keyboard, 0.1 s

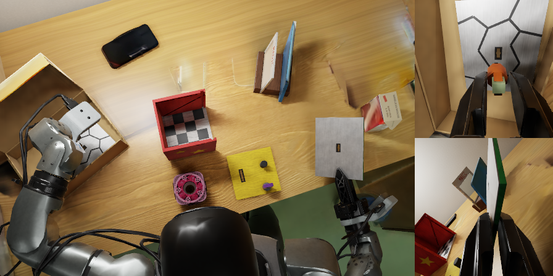R 290 867 90, -24 -4 97, 64 75 19, 4. L -293 864 153, -5 99 10, 72 10 -69, 17. Camera 942, 0 98 19, 100 0 0

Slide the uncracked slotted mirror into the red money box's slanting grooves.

R> a1 r2 w2 l2 x4 L> x17
